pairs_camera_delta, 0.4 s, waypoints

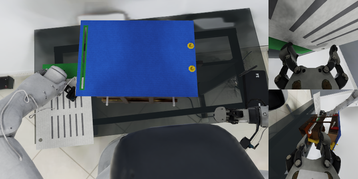R 325 107 827, -92 6 39, -39 -32 -86, 39. L -410 -12 1065, -33 11 94, -49 83 -27, 113. Camera 1056, 0 -20 -98

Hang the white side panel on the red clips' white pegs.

R: grip=+1 | L: position x=+4 y=+20 z=-3 rotation rx=-1.3 ry=+0.2 rz=+0.1 grip=-1
